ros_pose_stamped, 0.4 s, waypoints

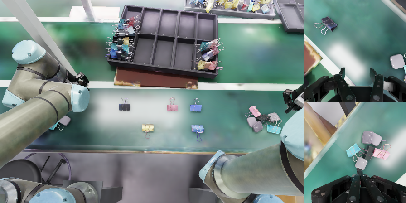R 371 -552 102, -9 -8 -99, 74 66 -12, 0. L 438 352 90, 10 -10 -99, -68 72 -14, 65. Camera 81 18 777, 43 1 -90, 2 -100 0
right_pose: {position: {x: 0.3712, y: -0.5515, z: 0.1025}, orientation: {x: -0.409, y: -0.911, z: 0.053, w: 0.023}}
right_gripper: {position: 0.0000}
left_pose: {position: {x: 0.4382, y: 0.3523, z: 0.0901}, orientation: {x: -0.370, y: 0.926, z: -0.064, w: 0.027}}
left_gripper: {position: 0.0651}

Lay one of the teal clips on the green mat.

right_pose: {position: {x: 0.3751, y: -0.5487, z: 0.1025}, orientation: {x: -0.400, y: -0.915, z: 0.054, w: 0.023}}
left_pose: {position: {x: 0.3056, y: 0.4858, z: 0.0718}, orientation: {x: -0.512, y: 0.854, z: -0.066, w: 0.067}}
left_gripper: {position: 0.0655}
